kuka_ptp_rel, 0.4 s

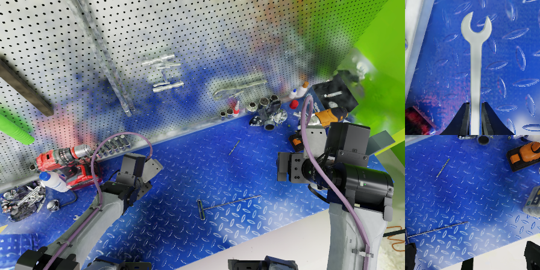R joints -13 74 90 -79 -7 -11, 272 -271 319, 46 2 -89, 0 -100 -2, 90. L joints -13 81 39 -22 -11 36, 302 198 77, 45 11 -89, -62 -68 -40, 9. Camera 71 -22 892, 44 -1 -90, 0 -100 1

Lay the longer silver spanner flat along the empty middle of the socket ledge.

L: PTP_REL {A1 -1.55, A2 3.27, A3 0.58, A4 7.07, A5 -2.13, A6 15.28}
L: GRIP(0.0)
